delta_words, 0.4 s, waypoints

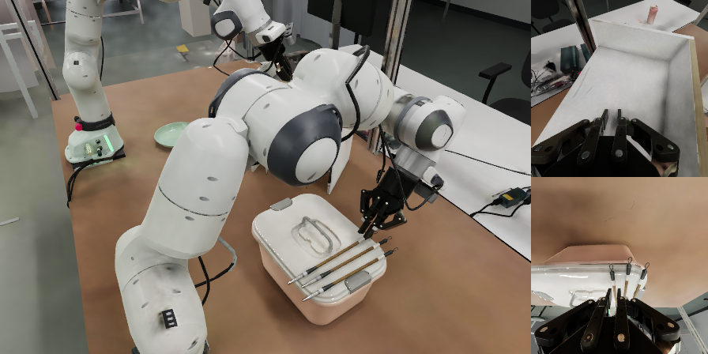R 243 673 640, -47 82 -32, 56 0 -83, 15. L 92 544 1210, 51 86 -7, -12 -1 -99, 23. Camera 878, 0 62 79, 100 1 0

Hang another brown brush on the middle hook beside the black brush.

R left 11 down 15 near 3 tipaway 0 open 1 L right 1 down 30 away 4 tipleft 1 open 1
